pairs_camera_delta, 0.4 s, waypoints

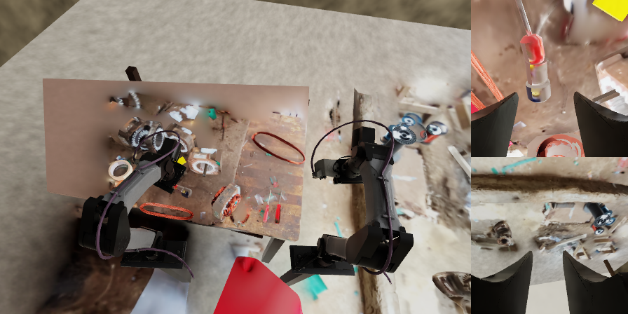R 416 69 884, 7 31 95, 0 -95 31, 35. L -237 99 987, -18 24 95, 46 -84 30, 63. Camera 982, 1 -53 -85

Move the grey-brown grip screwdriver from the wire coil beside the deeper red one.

R: position x=+45 y=-9 z=-5 rotation rx=+0.6 ry=+5.1 rz=+13.1 grip=-1 | L: position x=+0 y=+11 z=+14 rotation rx=-0.4 ry=-1.8 rz=-0.7 grip=-1
